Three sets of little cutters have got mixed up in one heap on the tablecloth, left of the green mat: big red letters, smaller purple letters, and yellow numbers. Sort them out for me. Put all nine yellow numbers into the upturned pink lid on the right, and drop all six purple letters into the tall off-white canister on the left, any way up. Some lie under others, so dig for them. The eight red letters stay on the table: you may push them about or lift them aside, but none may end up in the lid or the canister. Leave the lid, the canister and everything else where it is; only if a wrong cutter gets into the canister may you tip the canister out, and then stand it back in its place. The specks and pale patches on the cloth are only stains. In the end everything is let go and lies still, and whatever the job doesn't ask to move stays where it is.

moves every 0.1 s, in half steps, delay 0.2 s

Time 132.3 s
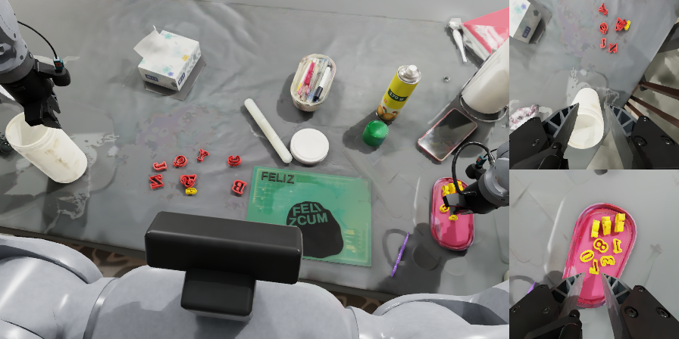C565 R620707319501600499600500508031e608584270 L399661352500600500528500404039e397556287

R384484519
R362498512500494502500
R360500512498492502500
R358502508498492502500
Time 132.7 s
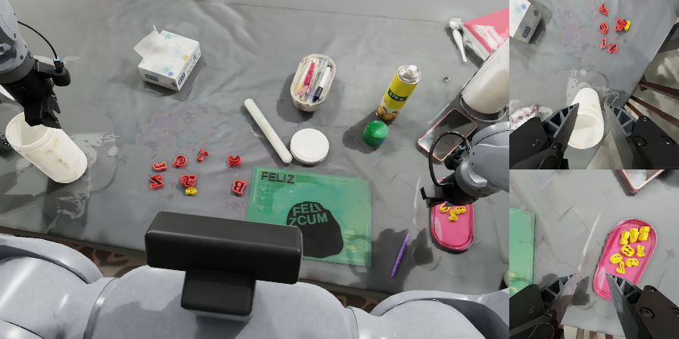C565 R600702322500600501600500508039e607579270 L399661352500600500528500404039e397556287

R360504510500492500500
R359506506498492498500
R360506508498492498500
R360506508498492500500e446516573
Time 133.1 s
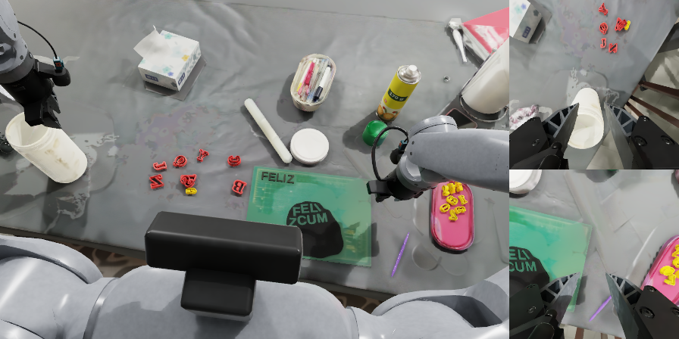C565 R571702325500600501600500510039e600579281 L399661352500600500528500404039e397556287

R359506506498492500500e440522571
R357508504498492500500
R357506506498490500500
R360506510498492500500
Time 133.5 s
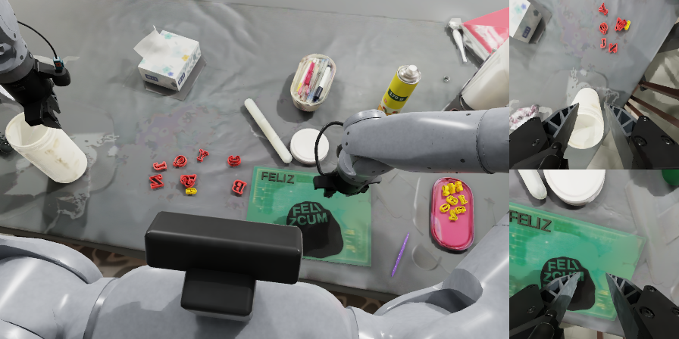C565 R543703327499600501599500512039e587581296 L399661352500600500528500404039e397556286

R360506510500492500500
R358506510500492500500e414548549
R356506509500492498500e415560541
R353508507
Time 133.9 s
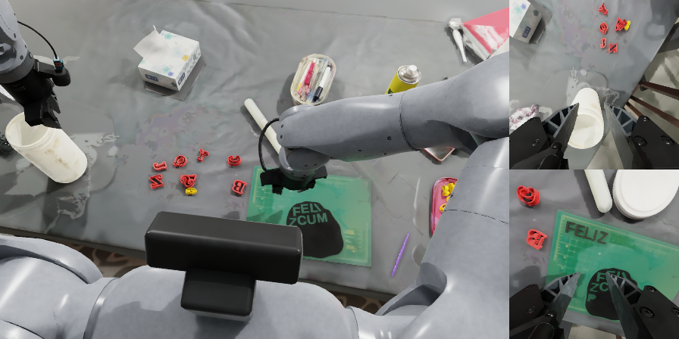C565 R515703331500600501599500516039e569587308 L399661352500600500528500404039e397556286

R353508505498494502500
R355506507500494502500e403566516
R355506507500494500500e402576504
R363518500
